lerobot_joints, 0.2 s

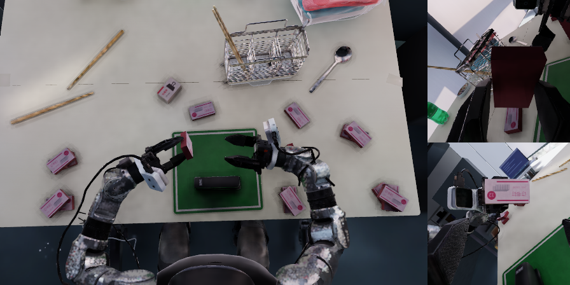R joints -30 -38 17 13 69 43 60, 287 -38 136, 16 98 9, 70 -5 -72, 81. L joints -11 47 -14 -6 -12 -26 -36, 289 70 149, 48 -87 -2, -66 -35 -66, 36. Camera 149 7 863, 21 -1 -98, -1 -100 1
{"right_j1.pos": -30.0, "right_j2.pos": -38.2, "right_j3.pos": 17.0, "right_j4.pos": 12.6, "right_j5.pos": 69.4, "right_j6.pos": 42.6, "right_j7.pos": 60.3, "right_grip.pos": 99, "left_j1.pos": -11.1, "left_j2.pos": 47.3, "left_j3.pos": -13.5, "left_j4.pos": -6.5, "left_j5.pos": -12.0, "left_j6.pos": -25.7, "left_j7.pos": -36.2, "left_grip.pos": 44}

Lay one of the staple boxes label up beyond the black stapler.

{"right_j1.pos": -31.1, "right_j2.pos": -36.6, "right_j3.pos": 16.3, "right_j4.pos": 11.3, "right_j5.pos": 70.2, "right_j6.pos": 42.3, "right_j7.pos": 58.5, "right_grip.pos": 100, "left_j1.pos": -13.0, "left_j2.pos": 43.2, "left_j3.pos": -15.3, "left_j4.pos": -5.1, "left_j5.pos": -10.3, "left_j6.pos": -27.5, "left_j7.pos": -34.5, "left_grip.pos": 30}
